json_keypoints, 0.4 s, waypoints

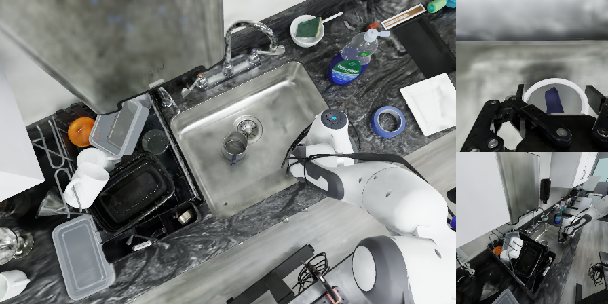R 508 -355 -117, -13 3 -99, 15 99 1, 87. Camera 491 14 975, 19 -12 -97, -56 -83 0
{"arm": {"points": [523.4, -358.3, 2.1, 500.0, -407.6, -117.4, 515.7, -302.0, -116.3]}}

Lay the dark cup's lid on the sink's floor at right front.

{"arm": {"points": [536.9, -365.6, -20.0, 513.7, -409.9, -138.9, 526.5, -316.1, -138.7]}}
